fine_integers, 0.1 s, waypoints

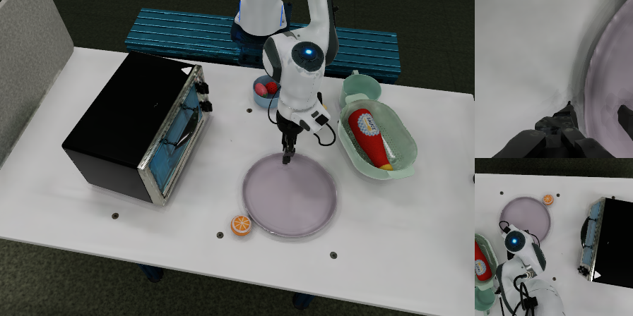R 494 142 26, -2 1 -100, 99 11 -2, 40. Camera 1101 99 918, -54 -9 -84, -16 99 -1
49423,14184,2640,-20866,-23204,184,3968

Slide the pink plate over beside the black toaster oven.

48957,14011,2061,-21103,-23047,153,0
